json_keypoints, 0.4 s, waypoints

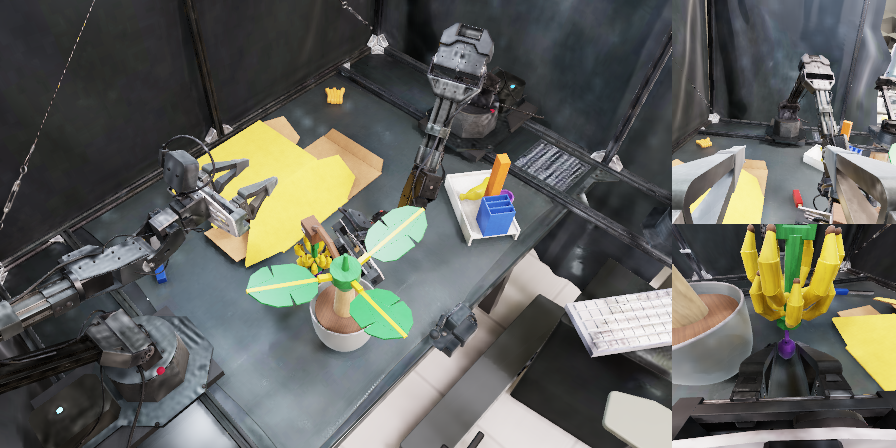R -79 134 38, 25 92 -31, 96 -26 -1, 26. L 12 176 305, 4 -100 1, -99 -3 10, 63. Camera -510 512 918, 45 -44 -78, -71 -71 0
{"right": {"points": [-108.9, 23.7, 75.3, -101.0, 139.9, 38.5, -56.9, 127.8, 38.1]}, "left": {"points": [8.0, 296.2, 303.0, -28.8, 174.9, 308.5, 53.4, 177.7, 300.6]}}

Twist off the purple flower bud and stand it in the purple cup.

{"right": {"points": [-120.5, -29.9, 85.9, -107.1, 85.0, 48.9, -70.7, 74.0, 47.6]}, "left": {"points": [8.0, 296.2, 303.0, -28.8, 174.9, 308.7, 53.4, 177.7, 300.7]}}
